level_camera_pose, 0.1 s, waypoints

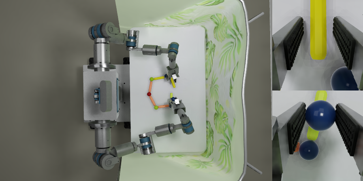R 330 1909 -66, -4 94 34, 99 -1 15, 33. L 335 1970 71, 16 88 -45, -94 0 -34, 34. Camera 1991, 2 100 0, 100 -2 0
R583977234496594534599499515033 L584993268516588455406500466034

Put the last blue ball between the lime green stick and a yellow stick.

R583977234496594534599499515023 L584987268516588455406500466039
